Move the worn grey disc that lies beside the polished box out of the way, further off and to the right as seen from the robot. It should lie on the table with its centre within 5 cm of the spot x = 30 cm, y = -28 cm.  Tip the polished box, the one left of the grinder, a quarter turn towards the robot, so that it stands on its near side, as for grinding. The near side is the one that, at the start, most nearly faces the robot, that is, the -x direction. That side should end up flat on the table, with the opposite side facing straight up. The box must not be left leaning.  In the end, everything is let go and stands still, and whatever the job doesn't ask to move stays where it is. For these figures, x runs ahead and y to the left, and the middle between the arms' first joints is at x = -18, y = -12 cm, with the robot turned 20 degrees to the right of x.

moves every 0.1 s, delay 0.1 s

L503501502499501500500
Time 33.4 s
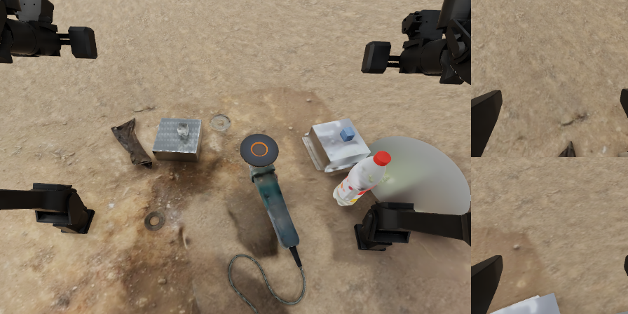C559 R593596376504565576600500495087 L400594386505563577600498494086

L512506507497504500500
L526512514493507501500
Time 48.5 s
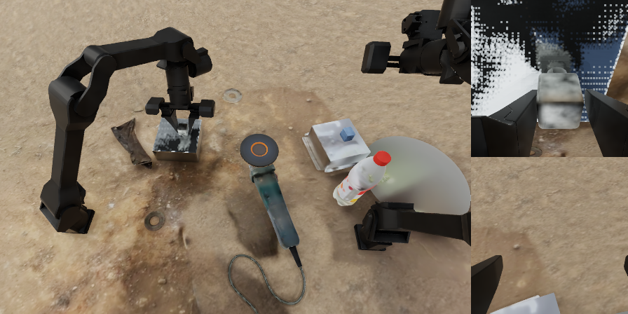C559 R593596376504565576600500495087 L460647360497594467600501496030

L500501499500501500490
L500501500500500500495
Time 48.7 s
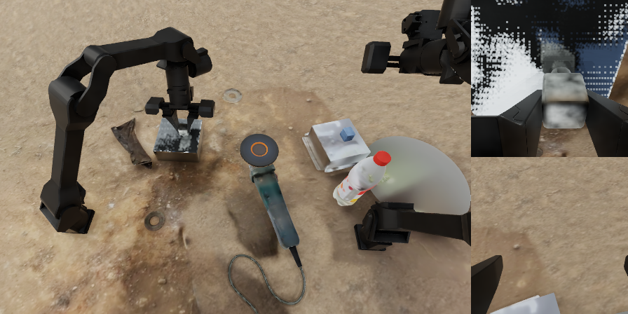C559 R593596376504565576600500495087 L460647360497594467600502496026

L500500500500500500490
L500500500500500500490
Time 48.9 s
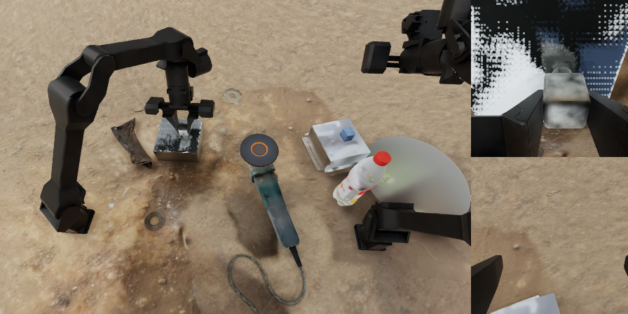C559 R593596376504565576600500495087 L460647360497594467600502495025

L500500499500500500495
L500500500500500500490
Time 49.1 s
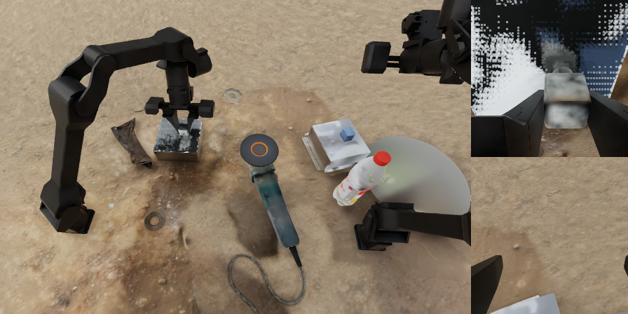C559 R593596376504565576600500495087 L460647360497594467600502495024

L500500500500500500495
L501500500500500500495
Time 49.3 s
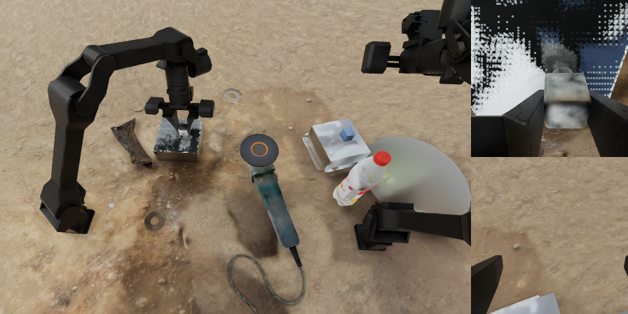C559 R593596376504565576600500495087 L460647360497594467600502495024

L501499498503500500495
L500497496505500500505
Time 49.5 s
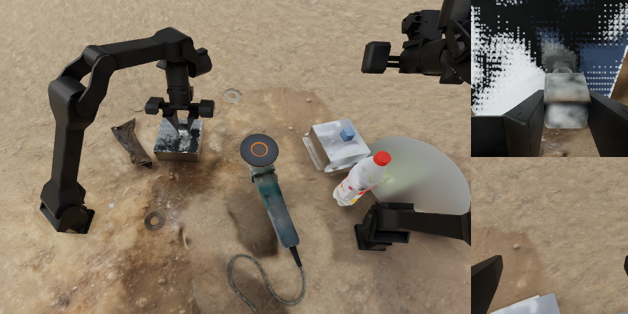C559 R593596376504565576600500495087 L460647360497594467600502495024

L499494493510500500500
L498493492513500499500
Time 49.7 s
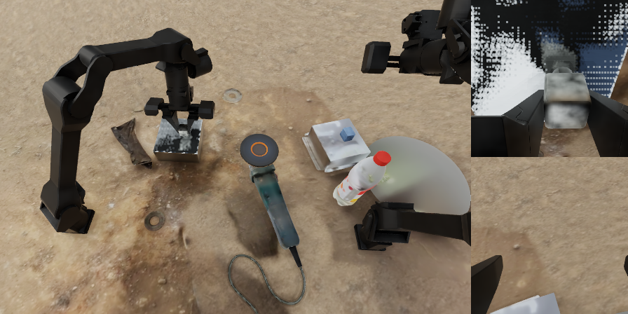C559 R593596376504565576600500495087 L460646359497596472600502495024

L499493490514500499500
L499492491514500499500
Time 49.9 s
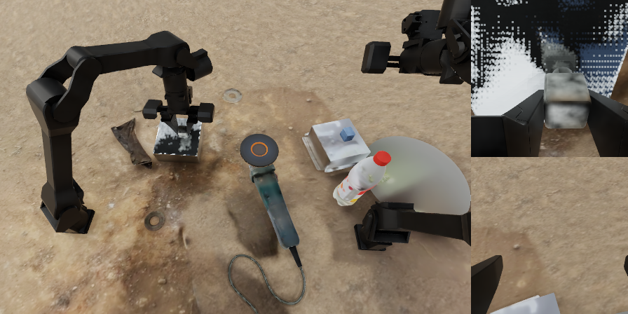C559 R593596376504565576600500495087 L460645357497598481600502495024

L498493491514499499500
L498494490514499499500
